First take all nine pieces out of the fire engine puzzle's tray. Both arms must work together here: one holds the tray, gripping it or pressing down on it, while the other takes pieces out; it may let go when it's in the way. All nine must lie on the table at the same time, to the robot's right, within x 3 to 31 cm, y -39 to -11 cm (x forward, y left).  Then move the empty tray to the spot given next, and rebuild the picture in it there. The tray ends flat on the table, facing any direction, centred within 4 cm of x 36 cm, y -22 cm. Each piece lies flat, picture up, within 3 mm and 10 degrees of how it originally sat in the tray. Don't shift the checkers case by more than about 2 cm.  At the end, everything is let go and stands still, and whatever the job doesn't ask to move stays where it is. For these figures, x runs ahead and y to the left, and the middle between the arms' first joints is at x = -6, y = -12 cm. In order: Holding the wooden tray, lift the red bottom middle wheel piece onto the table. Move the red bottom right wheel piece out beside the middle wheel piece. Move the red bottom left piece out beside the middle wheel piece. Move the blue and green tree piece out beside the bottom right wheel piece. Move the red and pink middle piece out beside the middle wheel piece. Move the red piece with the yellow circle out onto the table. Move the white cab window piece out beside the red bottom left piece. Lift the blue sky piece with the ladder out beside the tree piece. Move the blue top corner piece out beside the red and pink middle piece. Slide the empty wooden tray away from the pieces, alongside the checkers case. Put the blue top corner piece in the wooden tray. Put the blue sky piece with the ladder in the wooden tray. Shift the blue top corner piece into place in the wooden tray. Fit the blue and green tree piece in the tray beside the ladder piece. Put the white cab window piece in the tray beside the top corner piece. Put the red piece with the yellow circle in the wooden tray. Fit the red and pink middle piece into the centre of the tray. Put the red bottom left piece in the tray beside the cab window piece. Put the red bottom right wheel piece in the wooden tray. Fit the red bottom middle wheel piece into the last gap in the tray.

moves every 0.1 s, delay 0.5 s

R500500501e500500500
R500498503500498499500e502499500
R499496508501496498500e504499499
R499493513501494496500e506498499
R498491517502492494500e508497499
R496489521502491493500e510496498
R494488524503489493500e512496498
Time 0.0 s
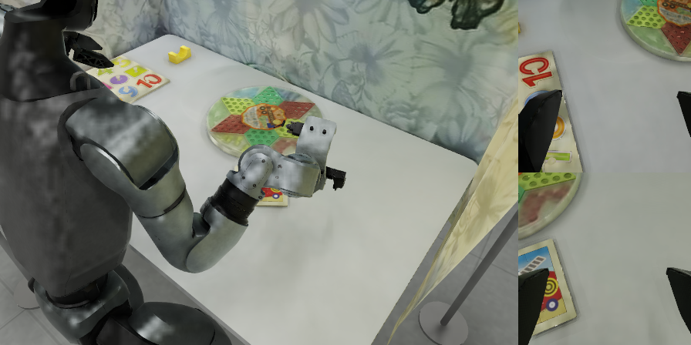C544 R523622376529564571591504459082e478613329 L420602440569560542553499415082e380602393

R492487526503488493500e514494498
R489488527503487493500e514494498
R486489528503486493500e515493498
R483489528503486494500e516492498
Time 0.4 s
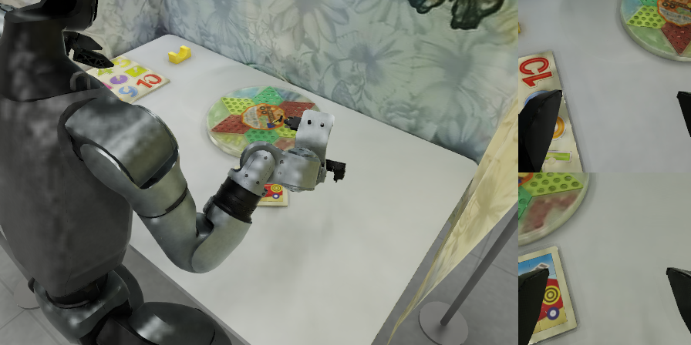C544 R522620381527562574594498466082e481612328 L420602440569560542553499415082e380602393

R481490527503486494500e517490498
R478493525502486495500e517489498
R476496523501486497500e517488497
R475498520500487498500e517487498
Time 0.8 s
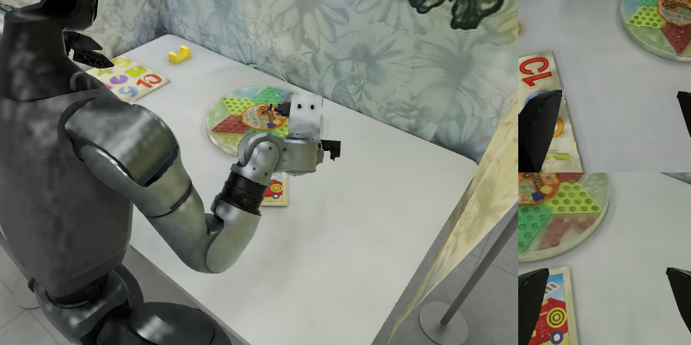C544 R519616389522557579598491480082e485610327 L420602440569560542553499415082e380602393

R475501516500489499500e517487497
R475504511499491501500e516486496
R477506507497492502500e516485496
R479508503496494503500e515484497
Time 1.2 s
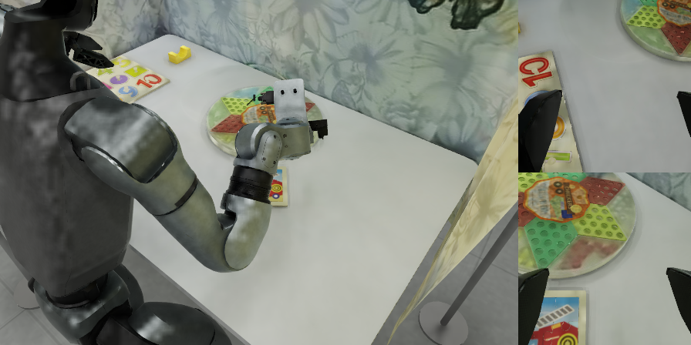C544 R512614397512555583599484496082e491607326 L420602440569560542553499415082e380602393

R482511499495496503500e514484496
R484513496494498504500e513484496
R488513493493500505500e512484497
R491513490492502505500e511484496
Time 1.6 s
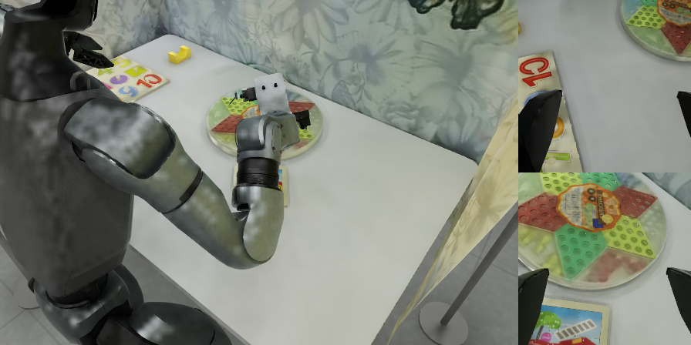C544 R504616401502557582598483509082e497602325 L420602440569560542553499415082e380602393

R495513487491504504500e510484496
R498513485491505504500e509484496
R501513484491507504500e508484495
R504512483491508503500e507485496
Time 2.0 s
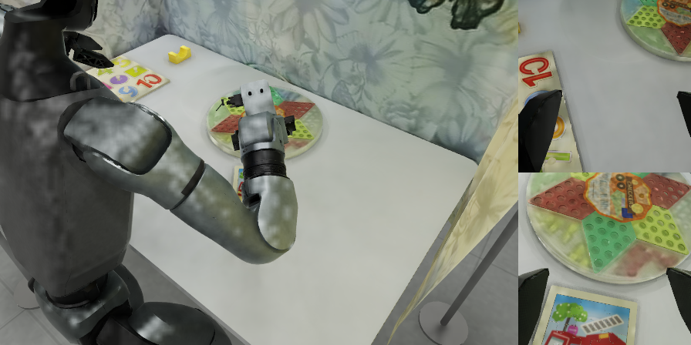C544 R498621399496564577598488515082e502597323 L420602440569560542553499415082e380602393

R505510483491508503500e506486496
R506508484492508502500e505488497
R508506486493508502500e505489497
R508504488494508501500e504490498
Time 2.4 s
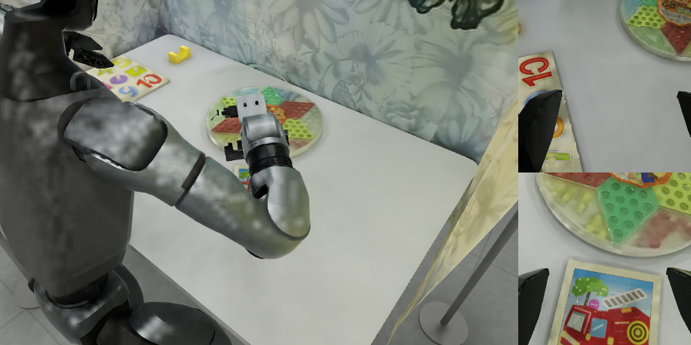C544 R496627394497573568599493511082e505591322 L420602440569560542553499415082e380602393

R508502490495507501500e503491498
R507500493497506500500e502493499
R508498497498504500500e502495499
R507496501e501497500
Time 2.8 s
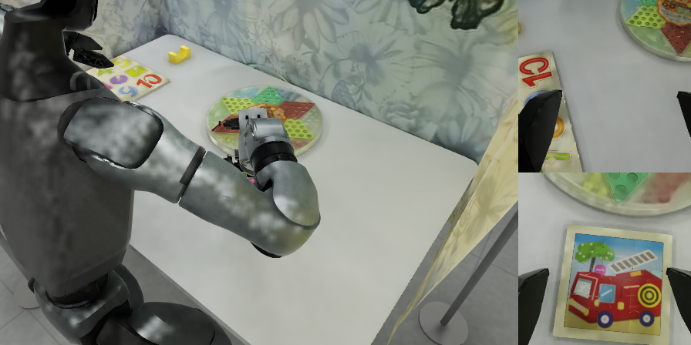C544 R496632387500581559600497504082e507587320 L420602440569560542553499415082e380602393

R507495503
R507495503
R507494504502502498500
R507494504502502498500
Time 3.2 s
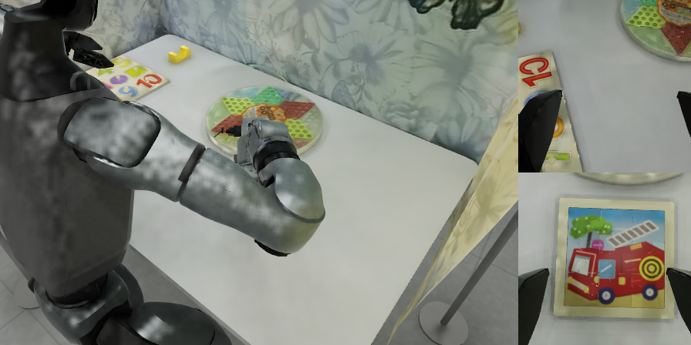C544 R497634384502584554600499499082e508585319 L420602440569560542553499415082e380602393

R506494504502502499500
R505494504
R505494504
R506494504
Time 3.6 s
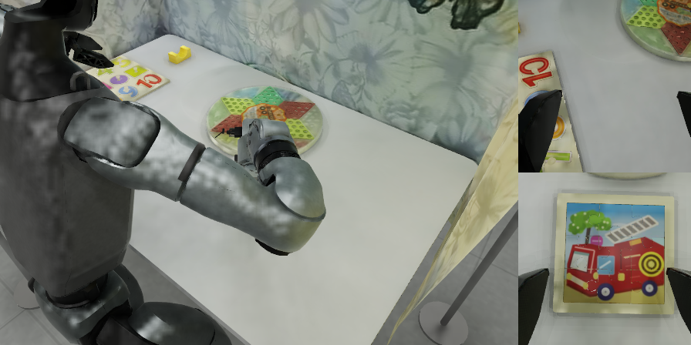C544 R497634383502585553600499499082e508585319 L420602440569560542553499415082e380602393

R506494504
R506494504
R506495504
R506494504
R505496503
R505496503
R505496503
R505496502
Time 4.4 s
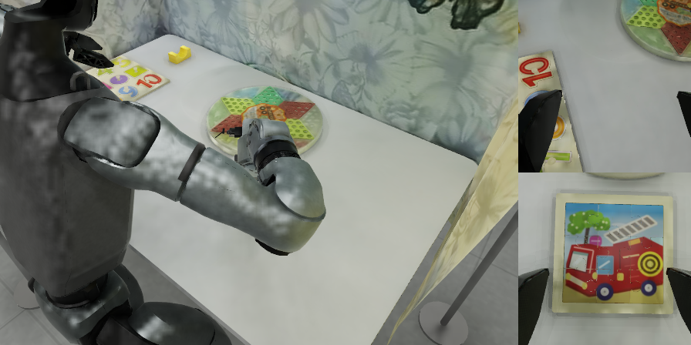C544 R497634383502585553600498498082e508585319 L420602440569560542553499415082e380602393

R505496503
R505496503
R504497502
R504497503
R504496503
R504497502
R504497502
R504496503
R505496503
R505498500501501499460 L512506493500504500460
R505500498501501499460 L524512485500508500460
R506501497502501498473 L532516480501511500460
R506500499502501498492 L522511486501508501460
R506500499502501498500 L523510486501508501465
R506501498 L527512484501509501482
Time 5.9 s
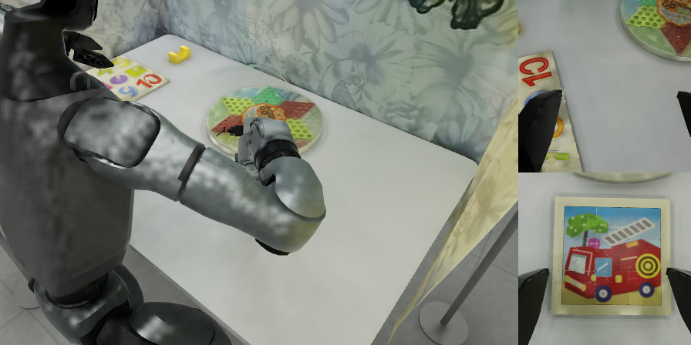C544 R497634383502585553600499498067e508585319 L420602439569560541552498415067e380603393

R507502496501501498500 L533515479501511500500e508508496
R506501498 L523511485501508501500e503504497
R506501498 L525510483501510500500
R506502497501501498500 L528513483501510500500
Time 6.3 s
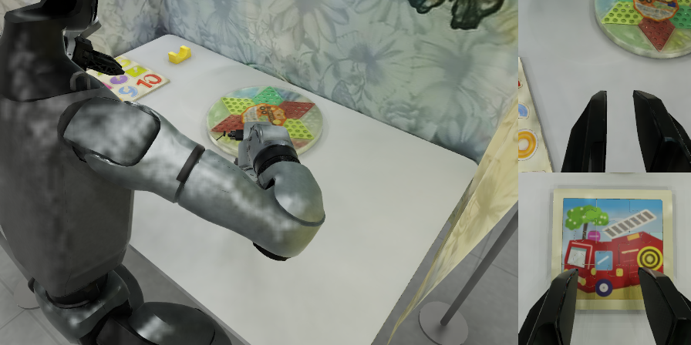C544 R497635382502584554600499497041e507585317 L429607434573560533543498410000e383606392

R506503496501501498500 L534515479501512500500
R505501498501501497500 L523510485501509500500
R506500498501501497500 L523510485501509500500
R506502496 L527513484502509500500
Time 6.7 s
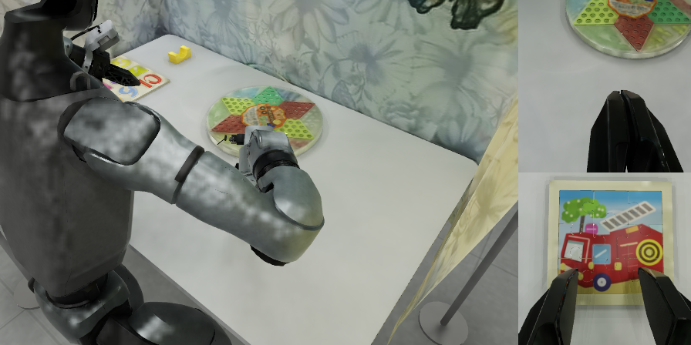C544 R498636381502584554600499497041e507585316 L438612428575560526534499406000e386609390

R506503495 L533516480501511500500
R505501497 L523511486501508500500
R505499500 L523511485501508500500
R505498501 L527513483501509500500
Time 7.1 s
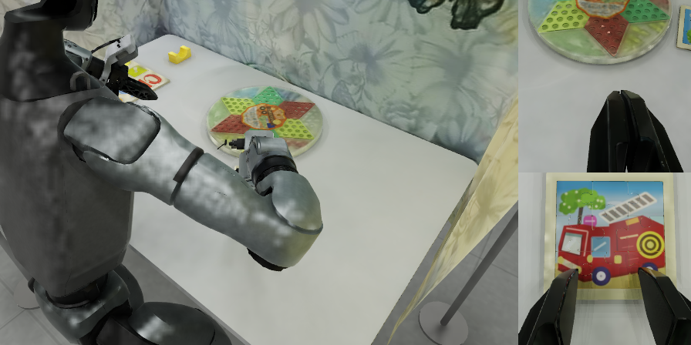C544 R498638379503584554600499496041e506585314 L449617421578560516521499402000e390611390

R505499500 L534515479501511500500
R505499500 L524510485501508500500
R505499501 L523511485501508500500
R505499500 L527512483501510499500
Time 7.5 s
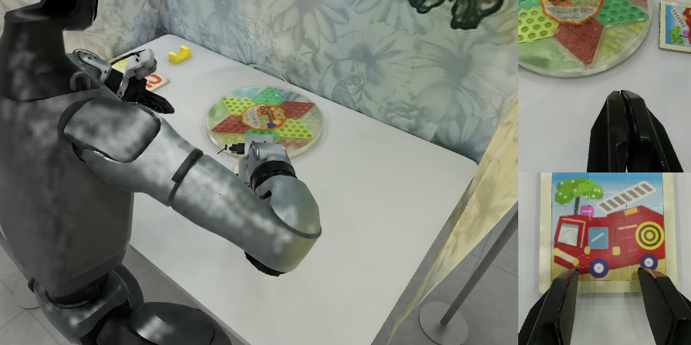C544 R498638378504584554600498495041e506585313 L456622417579561509512499401000e393613389

R505499500 L534515479501512499500
R505498501 L524510485501508500500
R505498501 L521511487501504500500
R505498500 L521512489
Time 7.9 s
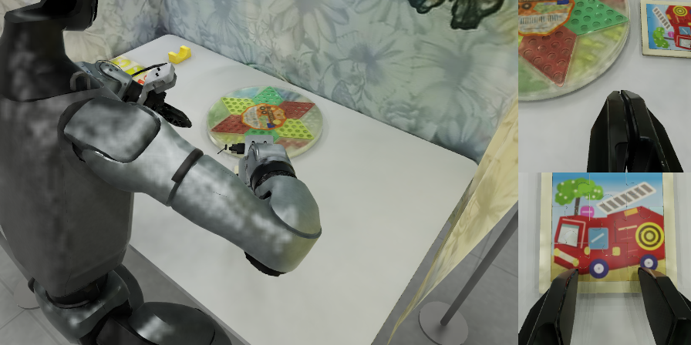C544 R498639378504584555600498496041e506585313 L465626411579561501502499400000e397614390

R505499500 L523512489
R505498501 L516506493
R505498501 L514504494
R505498501 L513503494
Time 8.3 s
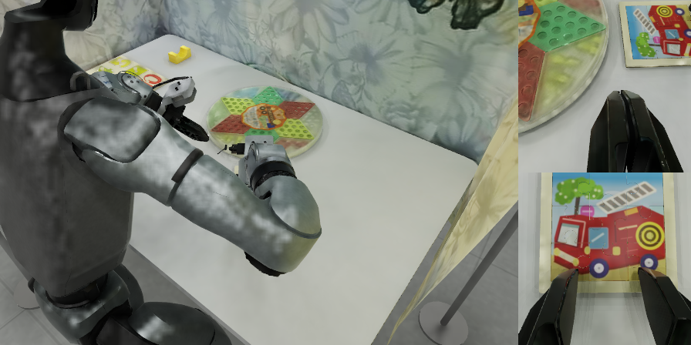C544 R498639378504584554600498496041e506585313 L474631406578562494493499400000e402615390

R505499501 L514503494
R505499501 L512502495
R505499501 L511501495
R504498501 L510500495
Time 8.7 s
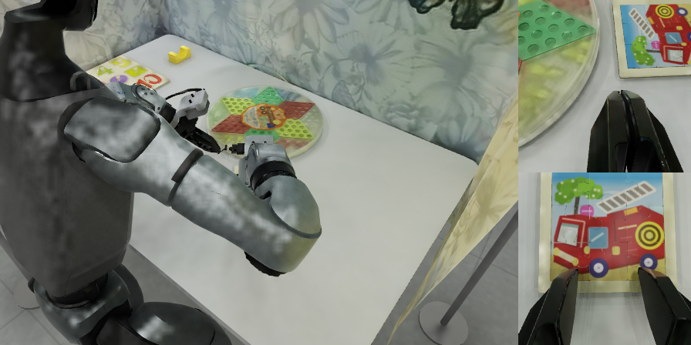C544 R498639378504584554600498496041e506585313 L479636403578562494492499400000e405616388

R504498501 L510498496
R504498501 L510498496
R504498501 L509498496
R503499501 L508498496
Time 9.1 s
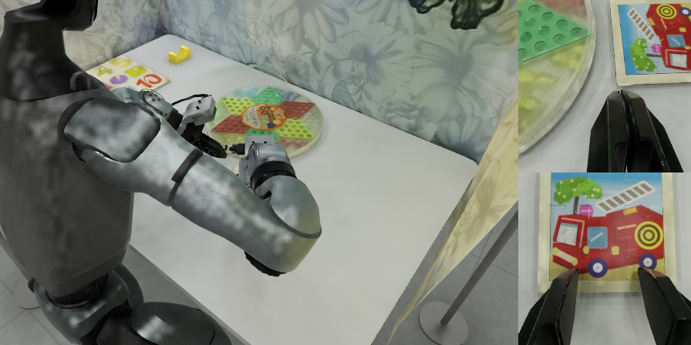C544 R498639378504584554600498496041e506585313 L482639402578563494493499400000e407617388

R504499501 L507496497
R504499501 L506495498
R503498501 L505494498
R503498501 L505494498
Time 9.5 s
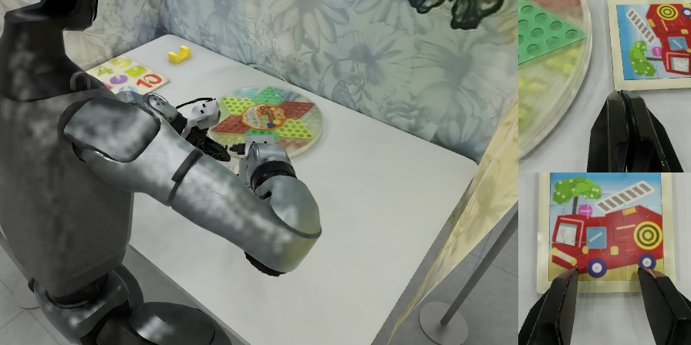C544 R498639378504584554600498496041e506585313 L484640401578563494493499400000e408617387

R503498501 L505494498
R502498501 L505494498
R503498501 L505494498
R503498501 L505494498
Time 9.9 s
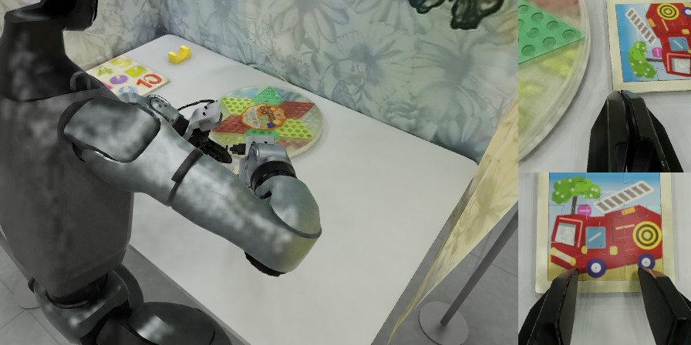C544 R499639378504584554600498496041e506585313 L485640401578563494492499400000e409617387

R502498501 L505494498
R503498501 L503496498
R503498501 L502497499
R502498501 L501498499
R503498501 L501498499
R503498501 L501498499
R502498501
R503498501
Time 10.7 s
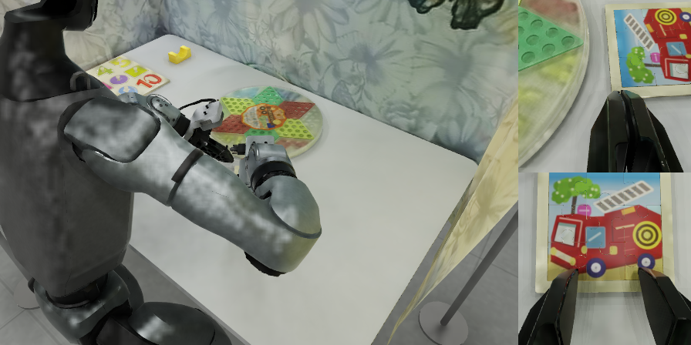C544 R499639378504584554600498496041e506585313 L486639401579562494492500400000e409617387

R503498501
R502498501
R503498501
R503498501
R502498501
R503498501
R503498501
R502498501
R503498501
R503499499 L502507498
R503500498 L504512497
R503500499 L503513497
R502499499 L501510499
R502500497 L500508500
R502501498 L499507500
R502502500 L498506499
R502502500 L498505499
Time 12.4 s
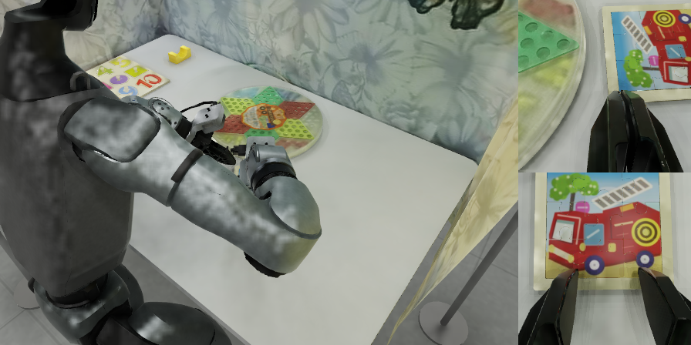C544 R499639377505584554600498495041e506585313 L487641400579561494492500400000e410617386

R501503499 L497505499
R500504498 L497507499
R499504497 L496508499
R500503500 L496508499
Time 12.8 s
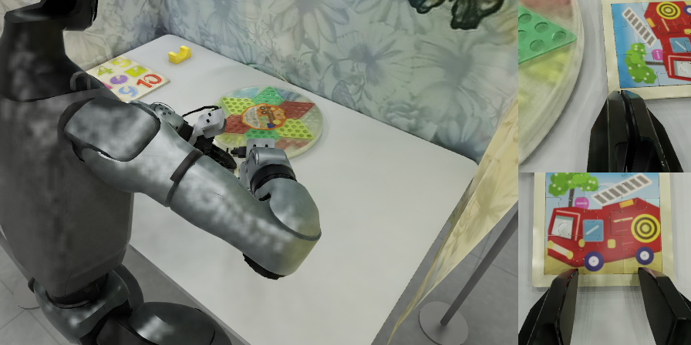C544 R499639377505584555600497495041e506585312 L487643400579561494492501400000e409617385

R500501503 L496507499
R500500504 L496507500
R501500503 L495507499
R501500502 L496507499
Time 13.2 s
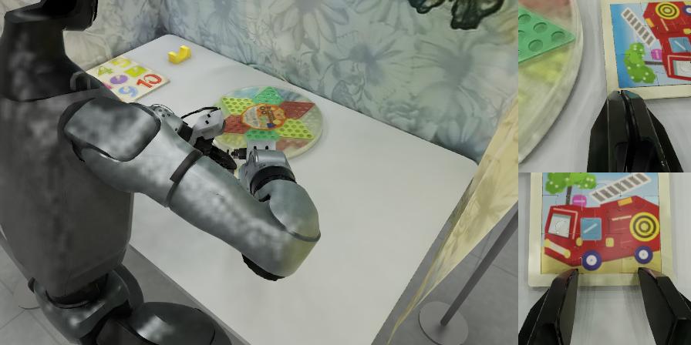C544 R499640376505584555600497495041e505585312 L487643399580559494491502400000e409618385

L496507500
L495507500
L495507500
L496507500
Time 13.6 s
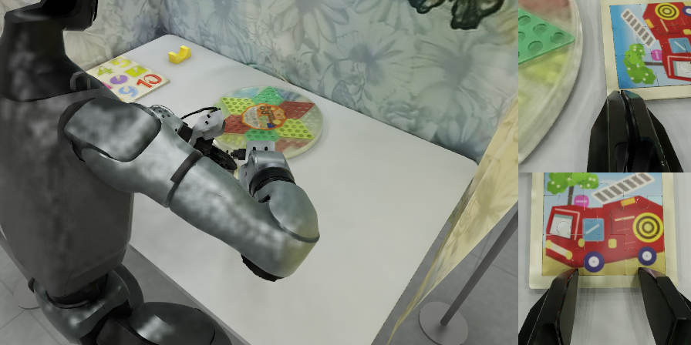C544 R499641377505584555600497496041e505586312 L487643399580559494491502400000e409618385

L496507500
L496507500
L496507500
L496507500
L496507500
R499500498 L496507500
R498499495 L496507500
R498500495 L496507500
R499501496 L495507500
R501501498 L495507500
R501501498 L496507500
R501501497 L496506500
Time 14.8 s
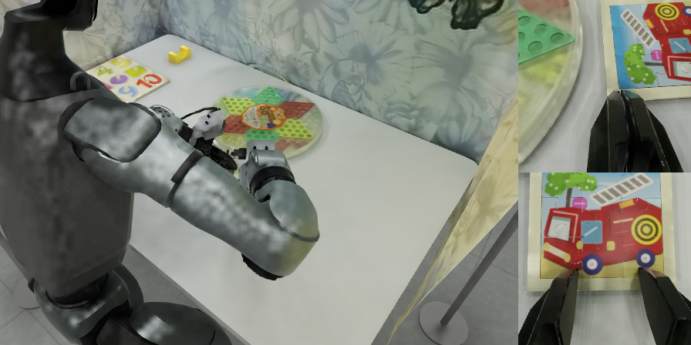C544 R499641377505584555600497495041e505586312 L487643399581559494491502400000e409618385

R501501497 L495507500
R501501497 L495507500
R501501497 L496506500
R501501498 L496507500
